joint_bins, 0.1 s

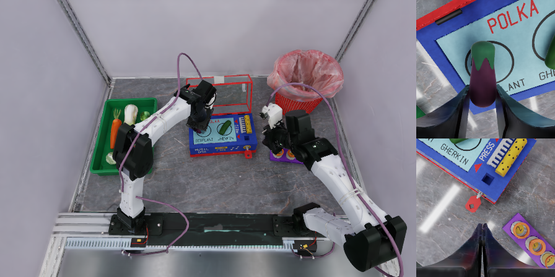R joints 20 60 51 -33 -15 -12, 262 -170 187, 59 49 -64, 63 -78 -1, 0. L joints -33 115 101 -57 -5 -13, 358 69 113, 31 -11 -95, -34 -94 0, 29. Camera -159 7 949, 49 3 -87, 1 -100 -3

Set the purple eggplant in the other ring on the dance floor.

128 128 128 128 128 128 0 128 128 127 129 128 128 47
